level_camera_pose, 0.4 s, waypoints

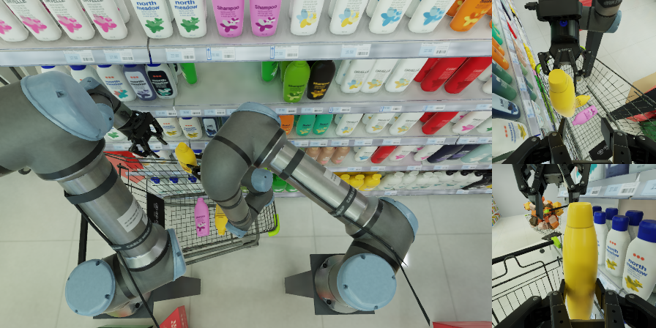R -217 1083 440, -86 35 37, 43 8 90, 44. L -316 996 450, 48 84 -24, -41 -2 -91, 53. Camera 948, -1 93 37, 100 1 0
R446771360414535537543508590044 L421749362548584476459498409053

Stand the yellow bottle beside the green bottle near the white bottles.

R463737374419531550554504584004 L421749362549584475459497409054
